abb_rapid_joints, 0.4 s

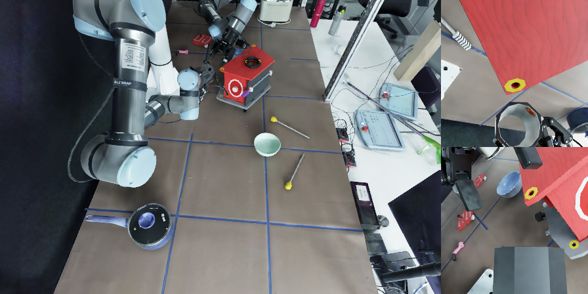R joints 21 -96 121 -21 108 53, 244 -177 230, 4 76 -64, 61 -53 -59, 66. L joints -34 -144 -87 -122 -151 -131, 312 -118 298, -47 -56 -68, 63 -75 18, 88. Camera 404 -1125 1024, -3 57 -82, 100 7 1
T_ROB_R: MoveAbsJ [21.3,-95.8,121.2,-21.1,107.7,53.4], vmax, fine, tool0;
T_ROB_R: g_MoveTo 66.0;
T_ROB_L: MoveAbsJ [-34.2,-143.9,-86.9,-121.5,-150.8,-130.9], vmax, fine, tool0;
T_ROB_L: g_MoveTo 87.6;

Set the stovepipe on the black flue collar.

T_ROB_R: MoveAbsJ [22.9,-94.3,119.8,-19.0,109.1,48.0], vmax, fine, tool0;
T_ROB_R: g_MoveTo 25.4;
